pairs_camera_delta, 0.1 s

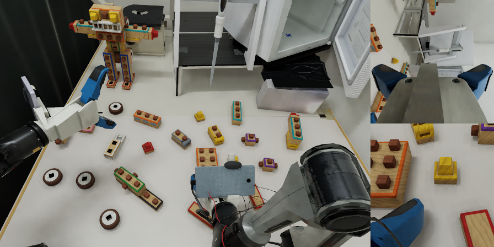R 76 164 773, -6 -29 95, 100 1 7, 88. L -186 -73 654, 56 -54 63, 9 -72 -69, 54. Camera 705, 5 -66 -75

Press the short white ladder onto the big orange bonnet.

R: position x=+0 y=-13 z=-15 rotation rx=+2.2 ry=+0.0 rz=+0.4 grip=+1 | L: position x=-24 y=-22 z=+22 rotation rx=+5.1 ry=-11.1 rz=+1.9 grip=-1
